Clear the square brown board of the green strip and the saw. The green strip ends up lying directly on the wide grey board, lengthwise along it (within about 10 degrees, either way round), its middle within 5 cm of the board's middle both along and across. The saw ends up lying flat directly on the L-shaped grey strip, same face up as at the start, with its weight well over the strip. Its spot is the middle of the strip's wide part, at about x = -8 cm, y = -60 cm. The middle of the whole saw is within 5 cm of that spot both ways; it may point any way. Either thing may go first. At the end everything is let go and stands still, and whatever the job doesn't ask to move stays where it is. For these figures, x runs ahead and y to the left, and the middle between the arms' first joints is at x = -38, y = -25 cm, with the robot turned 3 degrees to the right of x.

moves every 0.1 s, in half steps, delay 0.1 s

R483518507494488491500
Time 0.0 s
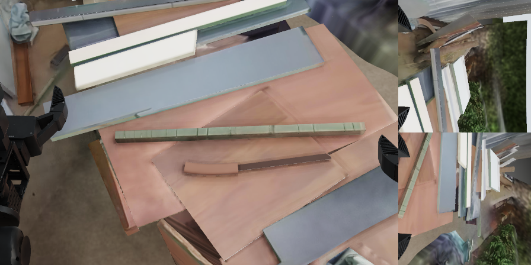C569 R574665320469558575593501538095e588652200 L425700356501529596600502499095e431661214

R464536516488476482500
R457542519486472478500
R457544519485472480500
R456544520485470480500
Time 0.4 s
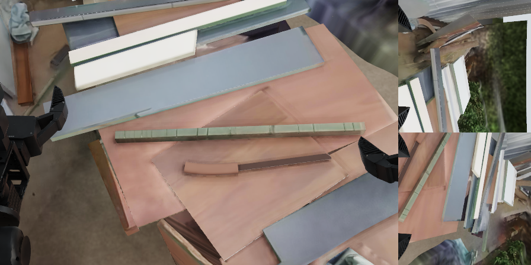C569 R567671323465568565585493552095e598648209 L425700356501529596600502499095e431661214

R459544520486470478500
R459544520486472478500
R457544519486472478500
R457542519486470478491
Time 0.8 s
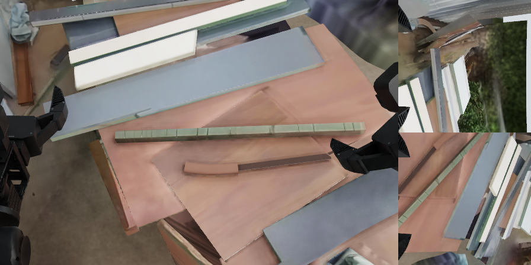C569 R558681328465580548569487572095e609642229 L425700356501529596600502499095e431661214

R460542518485472480491
R462544519486472478487
R462544519486472478490
R462544519486472478489
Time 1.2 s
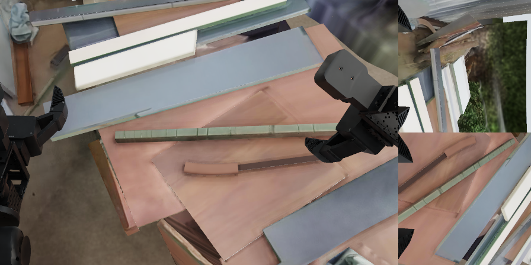C569 R549690331470590532550486585082e610635248 L425700356501529596600502499095e431661214

R463542521487470476492
R463544521487470476490
R463544521486472478493
R464546519486472478490
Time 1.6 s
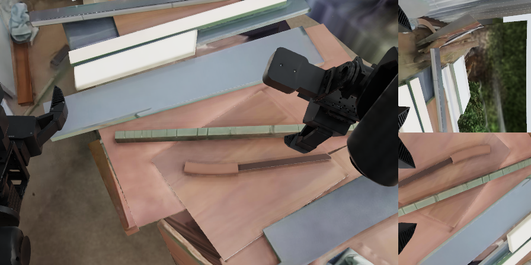C569 R541699335479596517529489595071e604629266 L425700356501529596600502499095e431661214

R468546521487472476492
R472544519488474479490
R478536517490478483493
R485530514492484484500
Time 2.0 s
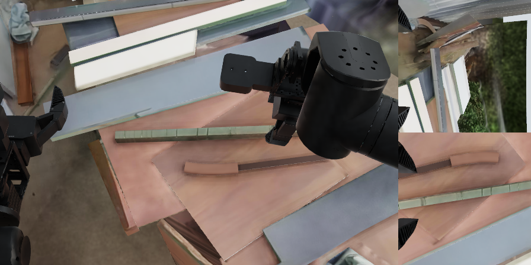C569 R534708338491599505509495599060e593627277 L425700356501529596600502499095e431661214

R491516509497490490500
R493514507499494494500
R494516505496494495500
R489516505496494495500
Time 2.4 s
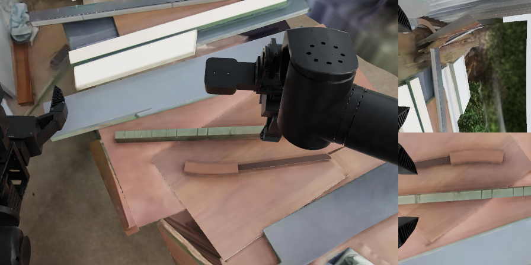C569 R532711340495600502503498600059e587626281 L425700356501529596600502499095e431661214

R494512505498496496500
R495510504498496496500
R495510504498496496500
R495510504500496497500
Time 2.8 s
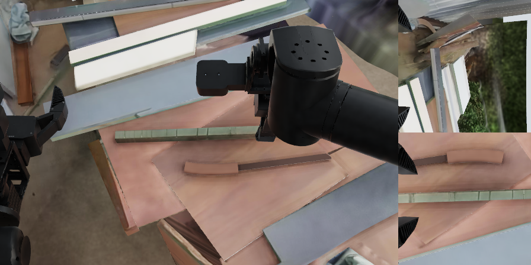C569 R530714341498600500500500600059e583626283 L425700356501529596600502499095e431661214

R495510504500496497500
R496508502
R497504500
hold
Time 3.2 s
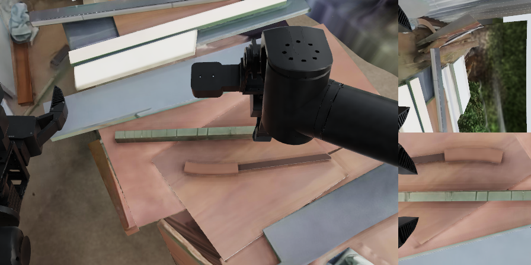C569 R530715341499600500499500600059e581627284 L425700356501529596600502499095e431661214

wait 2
R500526500498498499495
R500550500498498499495
R503558495498498499495
R504552498
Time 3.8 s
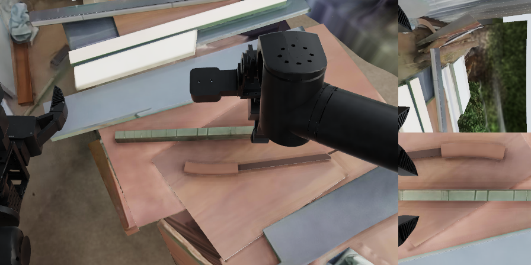C569 R529723341500600500497500600054e578629283 L425700356501529596600502499095e431661214

R503538500
R503530500
R502516501500502500460
R501504498500502500460
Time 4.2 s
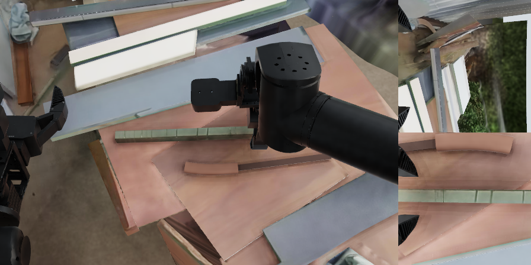C569 R530729341500600500497500600044e576631282 L425700356501529596600502499095e431661214

R500500500500500500460
R500500500500500500475
R500500500500500500482
R500500500500500500482
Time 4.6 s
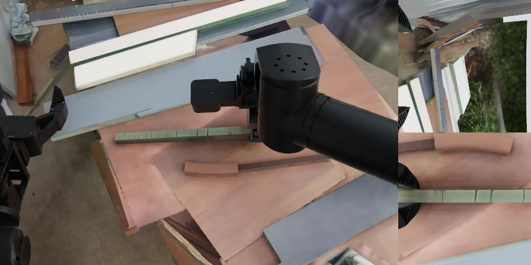C569 R530729341500600500497500600018e576631282 L425700356501529596600502499095e431661214

R500500500500500500482
R500480500
R499462502
R491448516
R485444521
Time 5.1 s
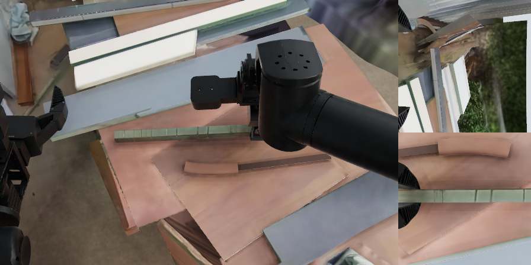C569 R529723341500600499497501600018e577630283 L425700356501529596600502499095e431661214

R488464516
R495488507
hold
hold
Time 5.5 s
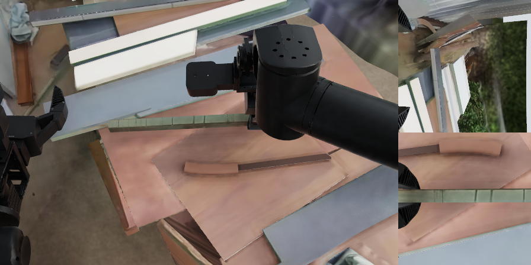C569 R528719343500600500497500600018e576628284 L425700356501529596600502499095e431661214

R481498523506494502490
R461498548515486503490
R464496543515488503490
R468498541513488502490
R460498553517484504490
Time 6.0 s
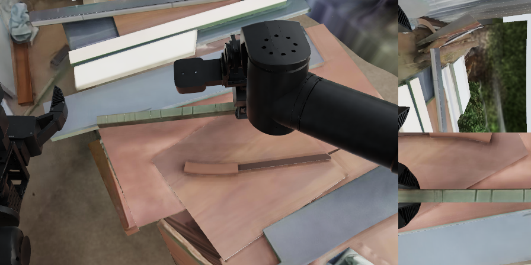C569 R521718352497600510488490599018e572628286 L425700356501529596600502499095e431661214

R455496554518484506490
R460498553517486504490
R460500553517486504490
R465502549515488503490
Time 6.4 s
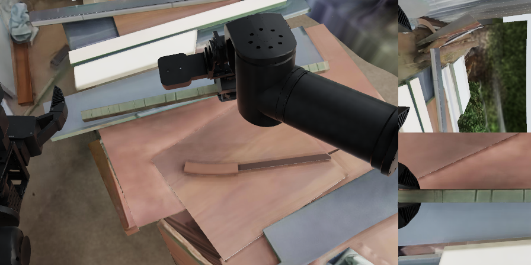C569 R511718363492597522476477594018e565628287 L425700356501529596600502499095e431661214

R482502529509494501490
R489512519504496501490
R488522516
R490522515502498501490
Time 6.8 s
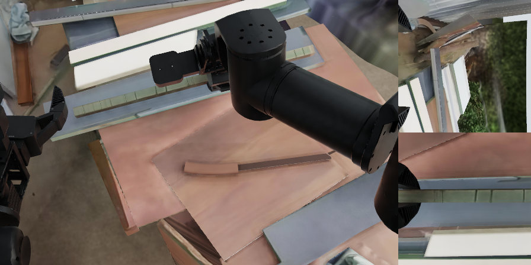C569 R507721368490596525473473592018e559628287 L425700356501529596600502499095e431661214

R494518513
R497514510502500501490
R498510506
R500510503
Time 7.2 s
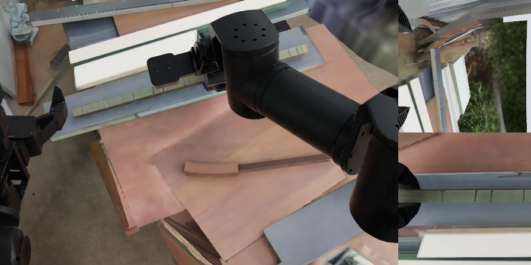C569 R507724370489596527472471592018e553628286 L425700356501529596600502499095e431661214

R497512500
R497512498
R498512499
R500510500
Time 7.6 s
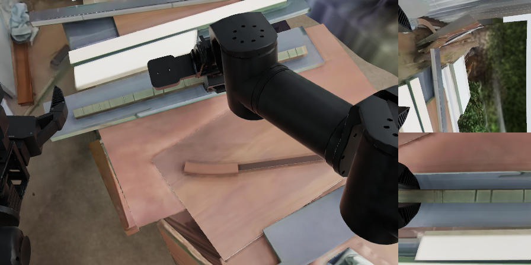C569 R506726370489596527472471592018e550628286 L425700356501529596600502499095e431661214

R498506499500500500526
R500502500500500500526
R498500499500500500523
R498500499500500500509
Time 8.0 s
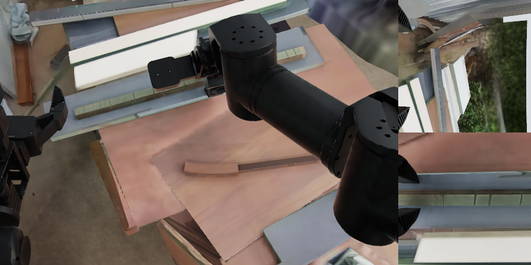C569 R506727370490596527472471592041e549628286 L425700356501529596600502499095e431661214

hold
hold
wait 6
R503476492
R503450485
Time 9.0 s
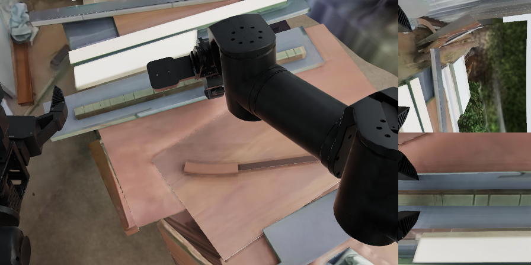C569 R507726369490596527472472592043e551628286 L425700356501529596600502499095e431661214

R501440461496504502500
R498442437490508500500
R501464427487508501508
R499484428487508501508
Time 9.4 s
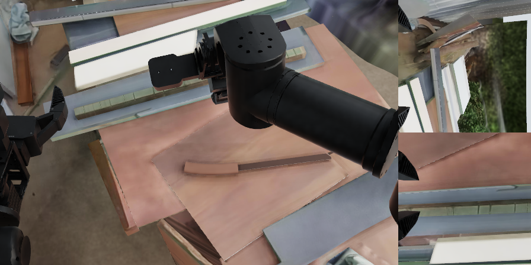C569 R510716360493597522477477595044e565629286 L425700356501529596600502499095e431661214

R506496436488508499506
R505496437490508497506
R509500433488510496505
R506502436488508499500
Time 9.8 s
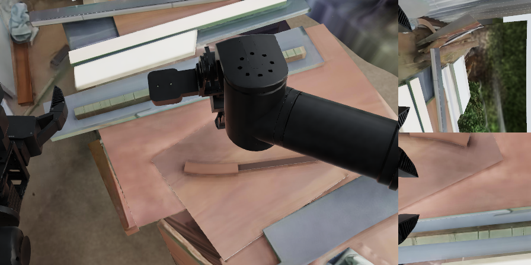C569 R512715346496599514484486598052e571630284 L425700356501529596600502499095e431661214

R509502435488508499505
R510502438490508497500
R505502447491506499500
R503502461494504498500
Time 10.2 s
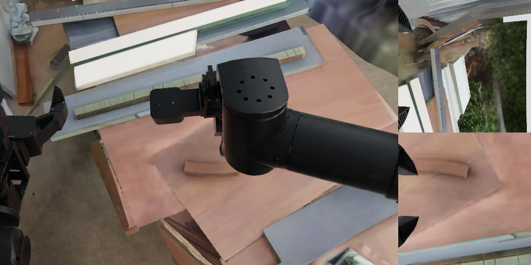C569 R514715333498600505491495599058e575632282 L425700356501529596600502499095e431661214

R505500469496502499500
R504500471496502499500
R505502476
R501502481
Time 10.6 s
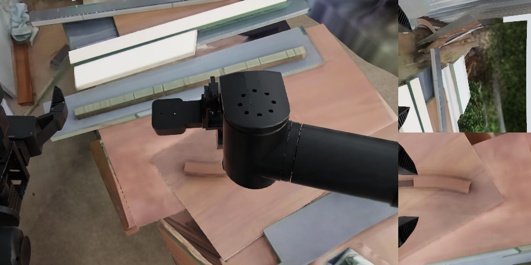C569 R515715328499600502493497600058e577633281 L425700356501529596600502499095e431661214

R503500482497500500500
R503500485
R501500488498502499500
R500502486
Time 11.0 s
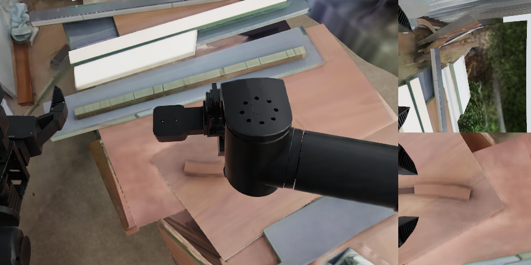C569 R516715324499600501495499600058e578633280 L425700356501529596600502499095e431661214

R498500486
R498500489
hold
hold
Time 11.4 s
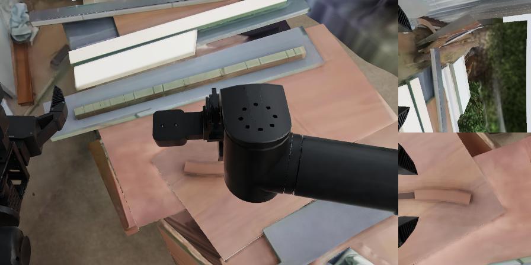C569 R516715323499600501495499600058e578634279 L425700356501529596600502499095e431661214

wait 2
R500526500497500500496
R500552500
R500556497497502500495
R498548496
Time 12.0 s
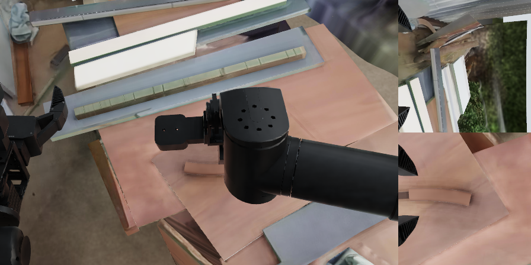C569 R516723322500600500495500600054e576636278 L425700356501529596600502499095e431661214

R497536498
R497528498
R496514499500500500460
R496504499498500499460
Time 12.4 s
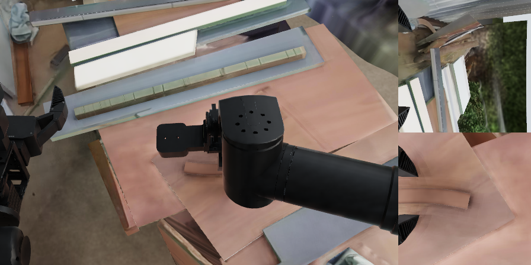C569 R516729322500600500495500600048e574639276 L425700356501529596600502499095e431661214

R497500500500500500460
R499498502500500500475
R499498502500500500478
R499498502500500500478
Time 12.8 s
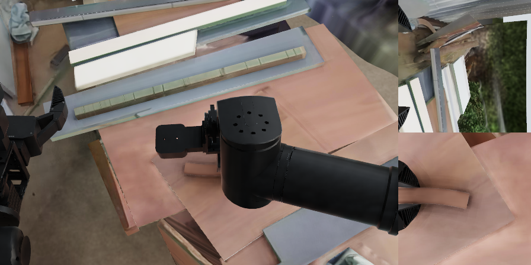C569 R516729322500600499495501600023e574638276 L425700356501529596600502499095e431661214

R499500502500500500478
R500476500
R500450500
R508434499
R517432493
R512460496
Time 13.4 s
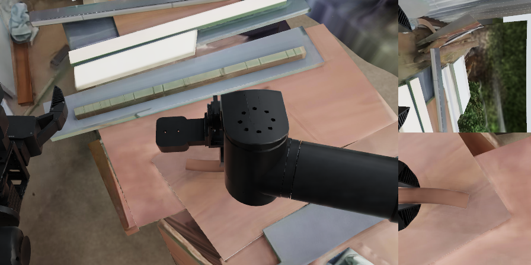C569 R518720321500600499495501600023e577636278 L425700356501529596600502499095e431661214

R502486501
hold
hold
hold
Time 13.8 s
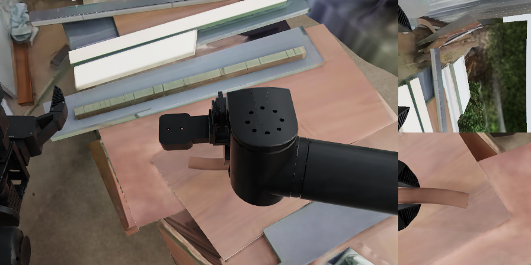C569 R518716321500600499495501600023e582633278 L425700356501529596600502499095e431661214

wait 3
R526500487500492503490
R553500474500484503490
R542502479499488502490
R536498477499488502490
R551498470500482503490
